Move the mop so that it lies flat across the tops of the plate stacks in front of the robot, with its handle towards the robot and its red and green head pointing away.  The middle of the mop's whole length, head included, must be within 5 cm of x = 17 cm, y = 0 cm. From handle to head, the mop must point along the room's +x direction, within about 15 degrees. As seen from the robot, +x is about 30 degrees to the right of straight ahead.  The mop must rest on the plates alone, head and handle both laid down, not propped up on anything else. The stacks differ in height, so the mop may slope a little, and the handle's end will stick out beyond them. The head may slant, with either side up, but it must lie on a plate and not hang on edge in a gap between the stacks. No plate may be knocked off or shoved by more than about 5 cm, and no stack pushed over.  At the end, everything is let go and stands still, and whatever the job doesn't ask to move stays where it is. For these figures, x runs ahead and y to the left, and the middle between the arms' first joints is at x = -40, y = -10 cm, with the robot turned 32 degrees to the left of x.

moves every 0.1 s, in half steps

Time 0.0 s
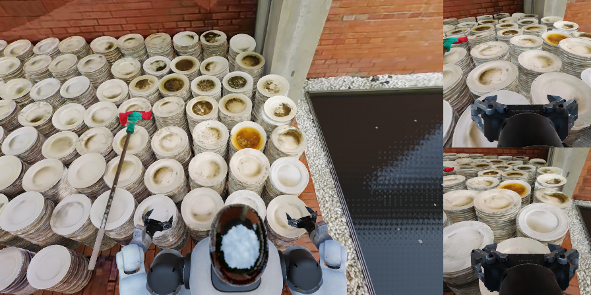C557 R590802358478557579596497529104e584763210 L428800353522556580596501473104e437765208

L486500512500498498494
L471502525499496494494
L453502537499494492490e436512532
L446504543498492490493e425506536
L442508541497492492490
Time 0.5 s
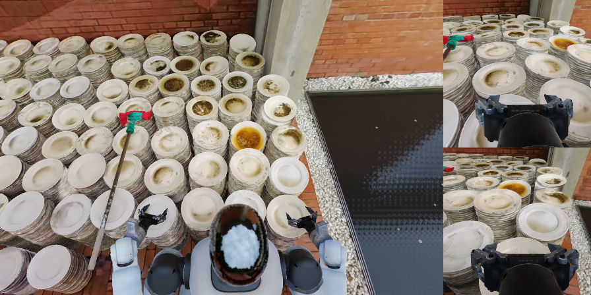C557 R590802358478557579596497529104e584763210 L420800361522556580597494477093e426768214

L442508543497492492493
L440504546497492492490
L440502546498492490493e431494541
L440502546498492490489e427482535
L441514539495494493492
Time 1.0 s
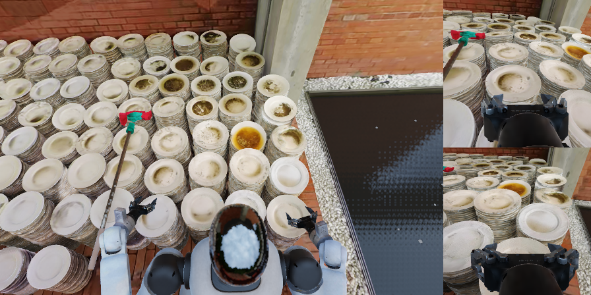C557 R590802358478557579596497529104e584763210 L406800372522555580598486483078e412770225

L442510541497494492490
L442506543499492492493e446486541
L442508543497492490490e441476537
L444514541495494493493
L442512543497494492490
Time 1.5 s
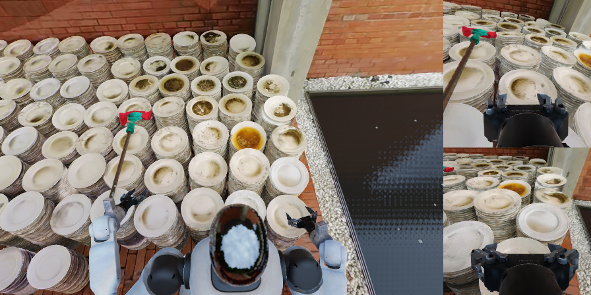C557 R590802358478557579596497529104e584763210 L392801384522555580597479489064e400767236

L442510543499494492493e449472540
L442508543499494492489e443460539
L439516538495494495492
L441516539495494495492
L442510543497494494495e454462545
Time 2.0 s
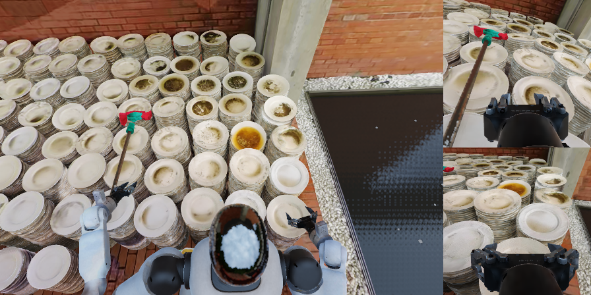C557 R590802358478557579596497529104e584763210 L379802395522555581596472493051e389761248

L444510545499494494500e450452546
L439518540497494496500
L441520539497494494500
L442514543497496494500e464458556
L442514545e463450560
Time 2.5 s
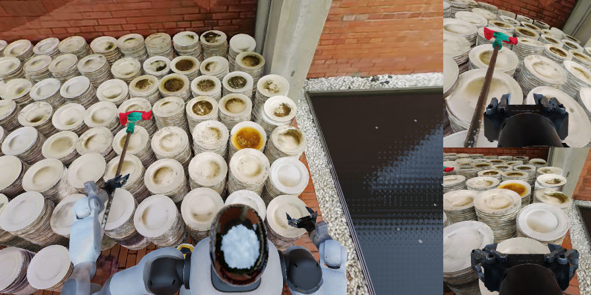C557 R590802358478557579596497529104e584763210 L366804407522554581595468496050e379752261

L440520542496496499500
L444522541497496496500
L444516545
L462508528e492486540
L467508525500496498500e493488535
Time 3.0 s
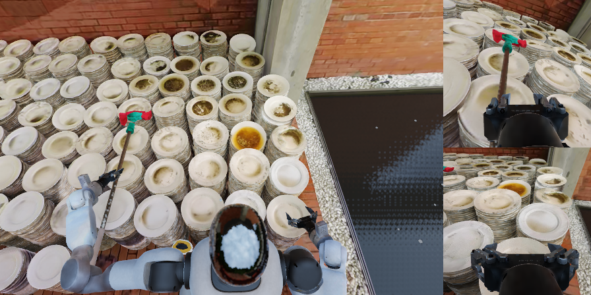C557 R590802358478557579596497529104e584763210 L355808416522555581594466498050e376749275

L465516524
L465512525
L476506516
L480506513
L482508513
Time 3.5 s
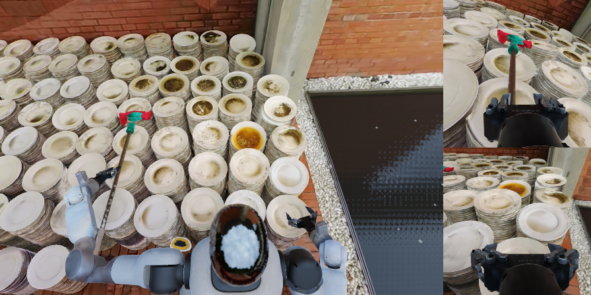C557 R590802358478557579596497529104e584763210 L350810421521555581594466498050e377751283

L484508515
L484506513e499492520
L487506508e496488517
L486508504
L487504506
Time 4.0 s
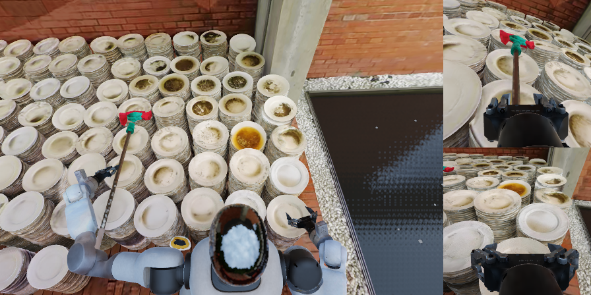C557 R590802358478557579596497529104e584763210 L347811424521555581594466499050e378750288

L489506508
L489504506
L492504503
L496502501
hold
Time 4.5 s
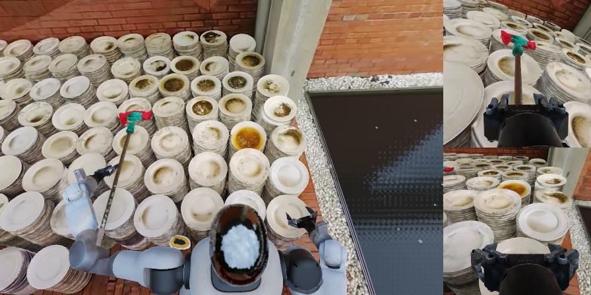C557 R590802358478557579596497529104e584763210 L346812425521555581594466499050e379751292

hold
L500510510
L499518520
L503528532
L501532536
L499520522
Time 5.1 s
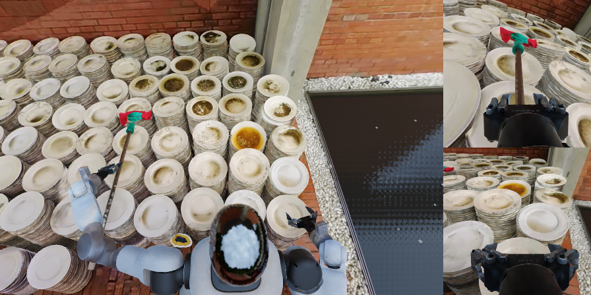C557 R590802358478557579596497529104e584763210 L347818431522555581594466498050e382753300

L498518516
L498522516
L507526519
L500516512
L499512508
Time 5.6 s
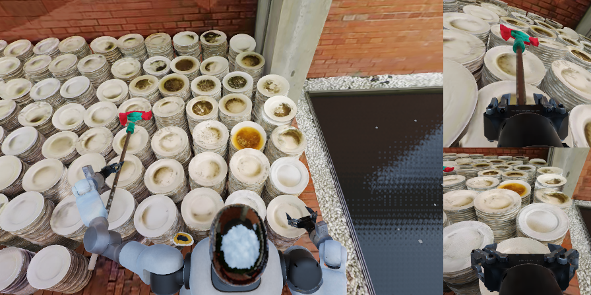C557 R590802358478557579596497529104e584763210 L348822435521555581594466499050e385755307

L501512506
L503514506
L501512504
L501512504
L501510504
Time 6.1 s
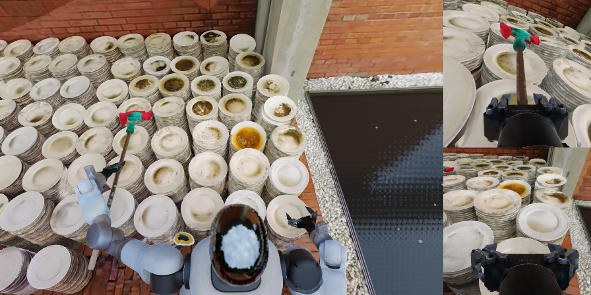C557 R590802358478557579596497529104e584763210 L349825437521555581594466499050e387755309

L501510504
L500508502
L500504500500498500460
L498502500500498500460
L502498500500500500463
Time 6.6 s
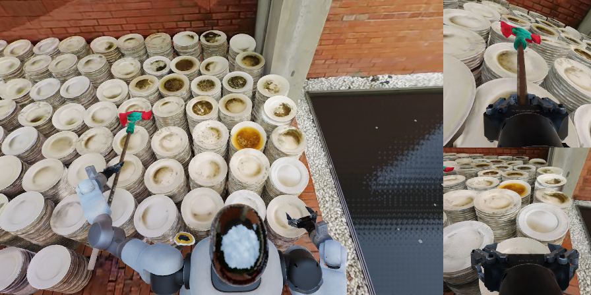C557 R590802358478557579596497529104e584763210 L349826437520555581594466500022e388756310

L500498502500500500479
L500498502500500500478
L500498502500500500478
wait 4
L498490500
L498482500
L502460500
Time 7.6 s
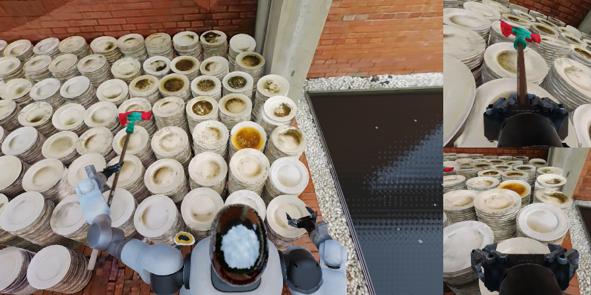C557 R590802358478557579596497529104e584763210 L348825437520556580594466501022e387755309

L507440503
L517426505
L526424508506504499490
L529438506
L527450504
